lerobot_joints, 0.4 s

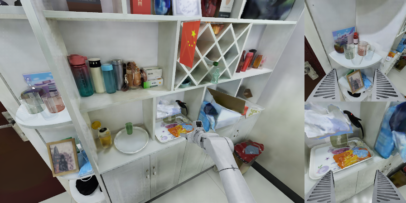R joints -68 0 0 -102 -1 -54 -1, 522 -242 144, 77 -3 -64, -2 -100 2, 119. L joints 132 53 -98 -96 -37 45 -77, 194 635 563, 81 -24 -53, -29 -96 0, 109. Base. Camera -105 27 788, 86 0 -51, 0 -100 0
{"right_j1.pos": -68.3, "right_j2.pos": 0.0, "right_j3.pos": 0.2, "right_j4.pos": -102.0, "right_j5.pos": -0.8, "right_j6.pos": -53.5, "right_j7.pos": -0.9, "right_grip.pos": 99, "left_j1.pos": 131.8, "left_j2.pos": 52.6, "left_j3.pos": -97.6, "left_j4.pos": -96.1, "left_j5.pos": -36.8, "left_j6.pos": 45.2, "left_j7.pos": -77.3, "left_grip.pos": 91, "forward.pos": 0.0, "left.pos": 0.0, "turn_left.pos": 0.0}

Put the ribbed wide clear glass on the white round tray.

{"right_j1.pos": -68.3, "right_j2.pos": 0.0, "right_j3.pos": 0.2, "right_j4.pos": -102.0, "right_j5.pos": -0.8, "right_j6.pos": -53.5, "right_j7.pos": -0.9, "right_grip.pos": 99, "left_j1.pos": 131.8, "left_j2.pos": 52.6, "left_j3.pos": -97.5, "left_j4.pos": -96.1, "left_j5.pos": -36.8, "left_j6.pos": 45.2, "left_j7.pos": -77.4, "left_grip.pos": 91, "forward.pos": 20.0, "left.pos": 0.7, "turn_left.pos": -1.4}
